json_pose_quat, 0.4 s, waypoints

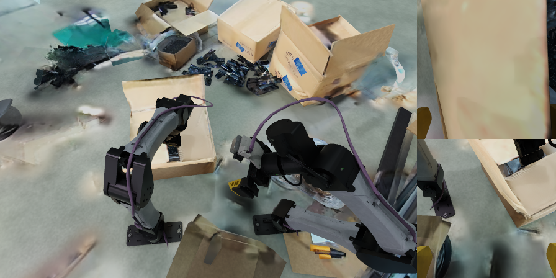R 102 -53 315, 26 70 -66, 93 -36 -2, 94. L 305 212 163, 20 57 -80, 6 -82 -57, 94. Camera -139 40 872, 52 -3 -85, -7 -100 -1
{"right": {"position": [0.102, -0.053, 0.315], "rotation": [0.238, -0.754, -0.513, -0.334], "gripper": 0.094}, "left": {"position": [0.305, 0.212, 0.163], "rotation": [0.299, -0.949, 0.001, -0.104], "gripper": 0.094}}

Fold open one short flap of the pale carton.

{"right": {"position": [0.101, -0.053, 0.315], "rotation": [0.239, -0.754, -0.513, -0.334]}, "left": {"position": [0.307, 0.229, 0.177], "rotation": [0.284, -0.951, 0.006, -0.122]}}
